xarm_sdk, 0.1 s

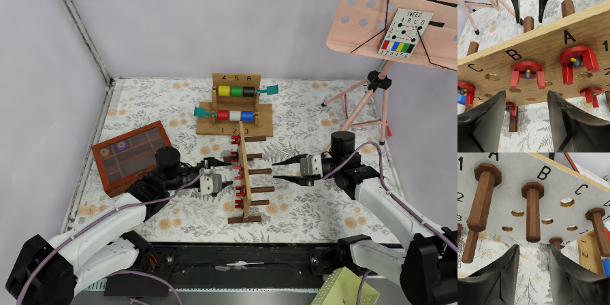R 221 -96 187, 0 99 -16, 89 8 46, 30. L 207 44 194, 19 -96 -20, -88 -8 -47, 47. Camera -125 44 896, 50 0 -87, 1 -100 1
right.set_servo_cartesian([221.1, -95.8, 186.9, 108.8, -61.1, 163.7])
right.set_gripper_position(289)
left.set_servo_cartesian([206.6, 43.5, 194.1, -113.0, -59.0, -148.8])
left.set_gripper_position(463)

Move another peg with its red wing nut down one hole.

right.set_servo_cartesian([229.5, -76.4, 196.2, 105.3, -56.3, 163.4])
right.set_gripper_position(293)
left.set_servo_cartesian([212.2, 29.9, 196.4, -110.2, -56.6, -150.0])
left.set_gripper_position(465)
